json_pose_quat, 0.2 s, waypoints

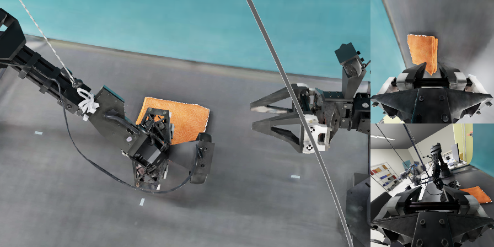R -42 -190 287, -14 99 -2, 92 13 -36, 66. L 56 8 46, 63 0 -78, -78 1 -63, 35. Camera -748 -206 1027, 66 13 -74, 20 -98 0
{"right": {"position": [-0.042, -0.190, 0.287], "rotation": [0.604, -0.559, -0.445, -0.353], "gripper": 0.066}, "left": {"position": [0.056, 0.008, 0.046], "rotation": [0.238, -0.664, 0.668, -0.236], "gripper": 0.035}}

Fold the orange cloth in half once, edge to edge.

{"left": {"position": [0.056, 0.006, 0.027], "rotation": [0.246, -0.664, 0.667, -0.233], "gripper": 0.034}}
